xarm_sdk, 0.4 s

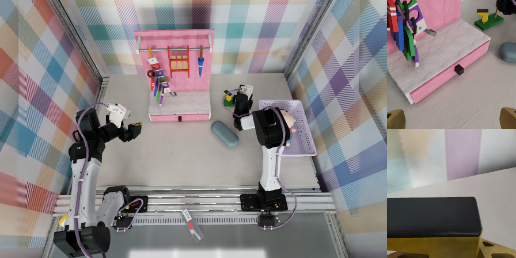R 548 -279 100, 92 -33 -19, -34 -94 0, 24. L 267 232 282, 71 -57 -42, -62 -78 1, 64. Camera -161 1 954, 50 0 -87, -1 -100 -1
right.set_servo_cartesian([548.3, -279.3, 100.1, -178.8, -78.8, -21.0])
right.set_gripper_position(216)
left.set_servo_cartesian([267.1, 232.1, 282.4, 178.8, -64.9, -37.6])
left.set_gripper_position(587)

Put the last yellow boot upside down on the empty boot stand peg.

right.set_servo_cartesian([553.8, -278.5, 90.5, -180.1, -77.9, -19.7])
right.set_gripper_position(3)
left.set_servo_cartesian([267.1, 232.1, 282.3, 178.8, -64.9, -37.7])
left.set_gripper_position(589)
